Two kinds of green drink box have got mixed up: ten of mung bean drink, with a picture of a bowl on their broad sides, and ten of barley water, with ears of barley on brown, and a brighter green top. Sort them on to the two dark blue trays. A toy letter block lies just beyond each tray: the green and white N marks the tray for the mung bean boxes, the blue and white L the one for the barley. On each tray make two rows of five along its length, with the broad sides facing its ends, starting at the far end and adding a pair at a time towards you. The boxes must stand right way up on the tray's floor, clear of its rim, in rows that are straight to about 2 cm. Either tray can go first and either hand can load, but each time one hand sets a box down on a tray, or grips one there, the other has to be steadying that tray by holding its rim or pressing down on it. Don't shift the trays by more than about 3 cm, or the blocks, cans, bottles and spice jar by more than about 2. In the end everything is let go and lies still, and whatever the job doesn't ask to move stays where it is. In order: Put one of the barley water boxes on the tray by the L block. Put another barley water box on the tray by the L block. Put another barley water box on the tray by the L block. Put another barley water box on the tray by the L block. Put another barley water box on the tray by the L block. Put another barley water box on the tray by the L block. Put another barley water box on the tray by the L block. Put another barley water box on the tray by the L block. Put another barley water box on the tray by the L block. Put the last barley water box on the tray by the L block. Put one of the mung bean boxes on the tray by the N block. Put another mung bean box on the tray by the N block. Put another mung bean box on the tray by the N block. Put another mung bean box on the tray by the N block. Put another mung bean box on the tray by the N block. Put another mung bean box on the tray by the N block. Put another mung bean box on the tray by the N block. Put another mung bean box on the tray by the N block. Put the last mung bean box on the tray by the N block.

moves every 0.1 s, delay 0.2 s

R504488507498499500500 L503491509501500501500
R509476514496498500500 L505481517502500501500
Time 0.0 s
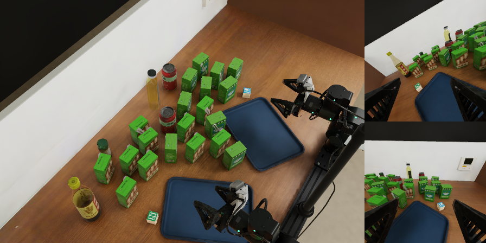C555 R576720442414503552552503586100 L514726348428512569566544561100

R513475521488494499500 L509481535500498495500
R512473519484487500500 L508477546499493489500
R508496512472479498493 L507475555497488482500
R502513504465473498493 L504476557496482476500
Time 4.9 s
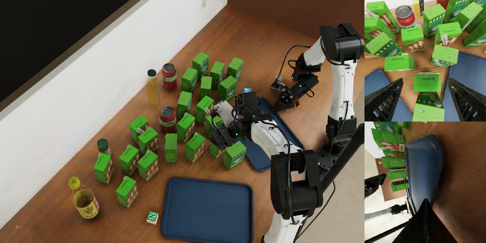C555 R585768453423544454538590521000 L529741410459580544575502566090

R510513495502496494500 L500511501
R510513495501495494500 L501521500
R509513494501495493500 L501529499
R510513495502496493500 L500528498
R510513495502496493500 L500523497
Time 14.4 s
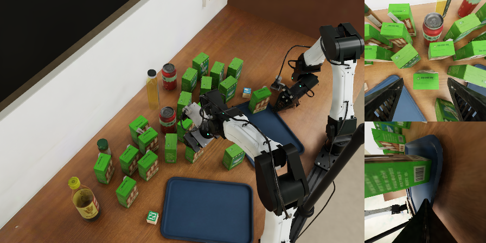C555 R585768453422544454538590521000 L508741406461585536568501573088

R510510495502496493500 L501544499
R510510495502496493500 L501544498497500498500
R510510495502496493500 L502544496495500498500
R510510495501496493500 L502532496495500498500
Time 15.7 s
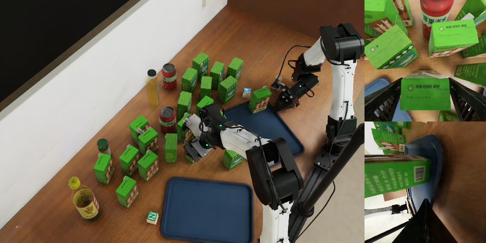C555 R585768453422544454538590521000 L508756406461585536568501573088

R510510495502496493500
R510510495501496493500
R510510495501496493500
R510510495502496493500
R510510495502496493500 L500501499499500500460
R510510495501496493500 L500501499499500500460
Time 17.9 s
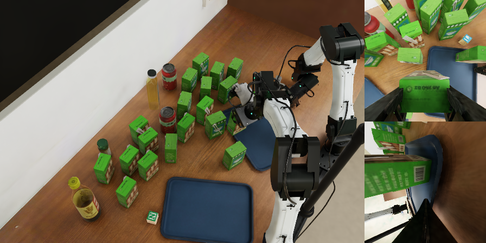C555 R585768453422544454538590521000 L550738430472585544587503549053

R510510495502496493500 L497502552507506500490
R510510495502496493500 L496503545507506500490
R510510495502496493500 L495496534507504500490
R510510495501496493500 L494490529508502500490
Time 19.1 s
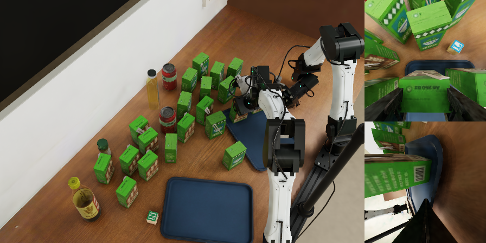C555 R585768453422544454538590521000 L552755449478585547592502540053

R510511495501496493500 L497502506
R510511495501496493500 L497502505
R510511495502496493500 L497502505
R510511495502496493500 L497502505
R510511495501496493500 L498501504
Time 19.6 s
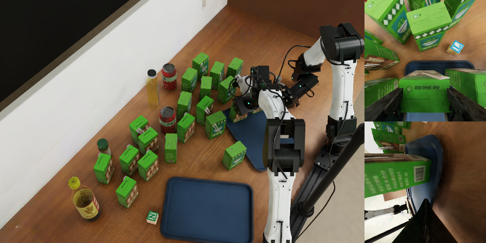C555 R585768453422544454538590521000 L552755450478585548592501540053

R510511495501496493500 L498501503
R510511495502496493500 L498501503
R510512495502496493500 L498501503
R510512495501496493500 L498501502
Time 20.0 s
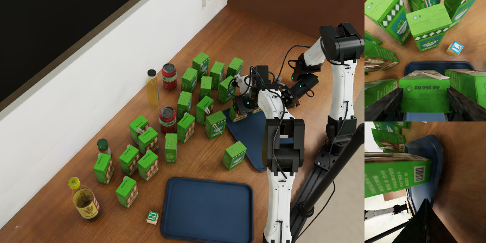C555 R585768453422544454538590521000 L552755451478585548592501540053

R510512495501496493500 L498501501
R510511495501496493500 L498501501
R510512495502496493500
R510512495502496493500 L499501501500500500525
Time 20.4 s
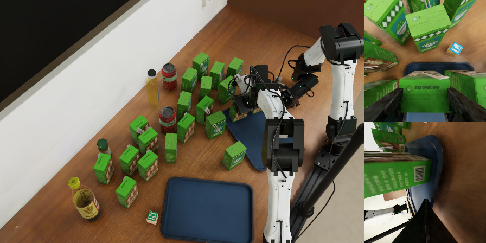C555 R585768453422544454538590521000 L552755451478585548592501540053

R510511495501496493500 L499500500500500500525
R510511495501496493500 L500471502503500500518
R510511495502496493500 L503435505508500500500
R510511495502496493500 L504416506510500500500
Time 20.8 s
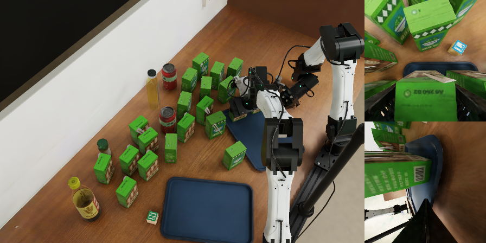C555 R585768453422544454538590521000 L551758450478586546592502540076

R510511495501496493500 L505408504511500500500
R510511495501496493500 L499410497510499499500
R510511495502496493500 L493413492510497499500
R510511495502496493500 L475423484509492499500
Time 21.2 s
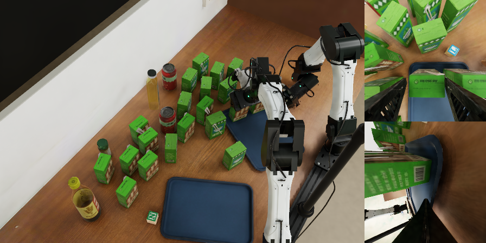C555 R585768453422544454538590521000 L551744450478586546592502540076

R510510495501496493500 L458432477507488498500
R510510495501496493500 L442440471506482497500
R510510495502496493500 L435445469506479497500
R510510495502496493500 L435465472503478497505
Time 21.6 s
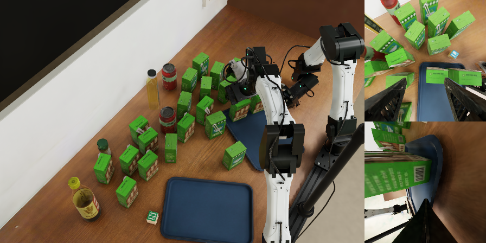C555 R585768453422544454538590521000 L539732444475587542587502549076

R510510495501496493500 L436482475501478497505
R510510495501496493500 L437498477500480498500
R510510495502496493500 L438516477498481497500
R510510495502496493500 L449525479497486498500
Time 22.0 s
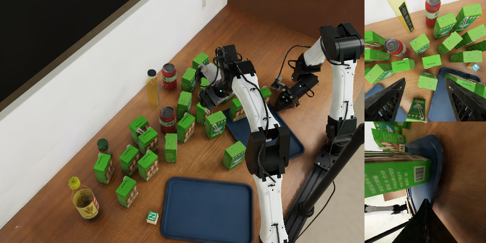C555 R585768453422544454538590521000 L516727434468588534573500568080

R510509495502496493500 L460524483498490499500
R510509495501496493500 L481522488499495499500
R510509495501496493500 L496525492498498499500
R510509495502496493500 L507518494497500499500
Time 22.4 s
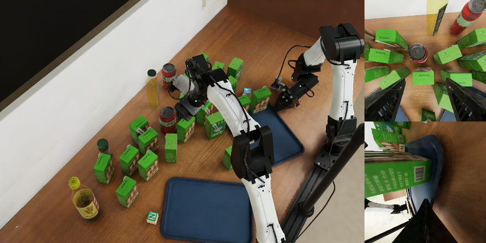C555 R585768453422544454538590521000 L498736429464589528562500578080

R510509495502496493500 L508506495
R510509495502496493500 L507499497
R510509495502496493500 L507498497
R510509495502496493500 L507498497
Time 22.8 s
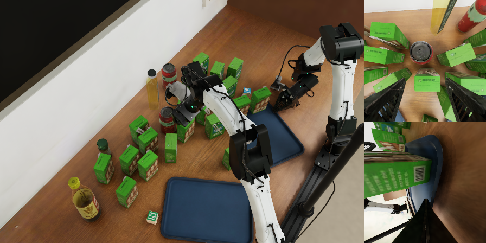C555 R585768453422544454538590521000 L498741428465590526562501579080

R510509495502496493500 L507496498
R510509495501496493500 L506493500
R510509495502496493500 L504491501
R510509495502496493500 L502490500
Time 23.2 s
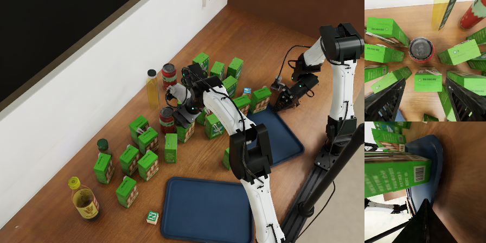C555 R585768453422544454538590521000 L499743427466591524562502578080

R510509495501496493500 L499490499
R510509495502496493500 L499491499
R510509495502496493500 L499491500
R510509495502496493500 L499494499
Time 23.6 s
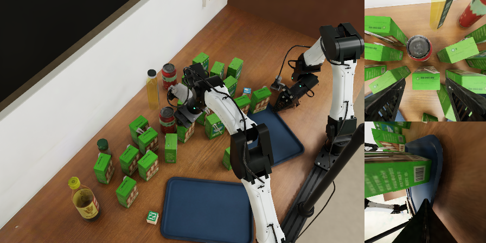C555 R585768453422544454538590521000 L500742427466591525562502578080

R510509495501496493500 L499498500
R510509495502496493500
R510509495502496493500
R510509495501496493500
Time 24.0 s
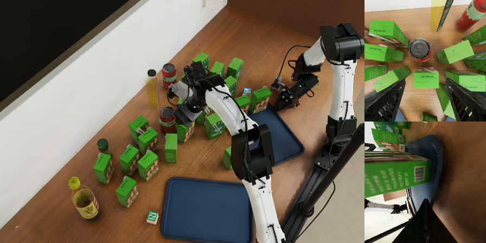C555 R585768453422544454538590521000 L500741427465590526562501578080

R510509495501496493500 L501506500
R510509495502496493500 L501511500
R510509495502496493500 L502524500
R510509495502496493500 L502532500
R510509495502496493500 L502531498
R510509495502496493500 L502526498
R510509495502496493500 L502514500
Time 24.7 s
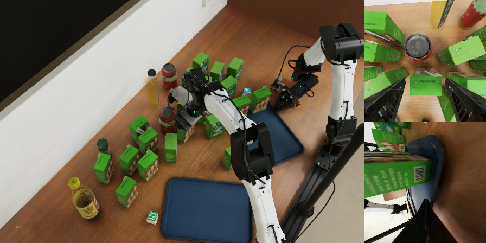C555 R585768453422544454538590521000 L500750427465590526562502579080

R510509495502496493500 L501508500
R510510495501496493500 L501505500
R510510495501496493500 L501505501
R510510495502496493500 L501504501
